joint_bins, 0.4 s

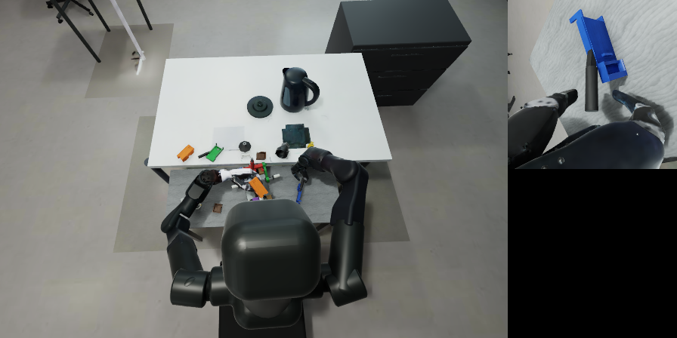R joints -85 -33 124 29 24 -7 30, 449 -213 -11, -51 -39 -76, 51 58 -64, 38, tips 0 97 168, -4 156 182, -10 98 117, -31 99 119, -48 100 120. L joints -43 29 -38 17 -34 0 -48, 374 20 135, -76 -64 -11, 64 -76 2, 39, tips -7 108 159, -6 171 168, 8 110 110, 33 113 109, 41 114 111. Camera 40 24 1092, 40 1 -92, -2 -100 -2

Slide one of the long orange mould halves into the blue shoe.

131 126 120 129 121 126 132 0 128 132 126 129 116 126 128 128 128 128 128 128 128 128 128 128 128 128 128 128 128 128 0 128 128 128 128 128 128 128 128 128 128 128 128 128 128 128
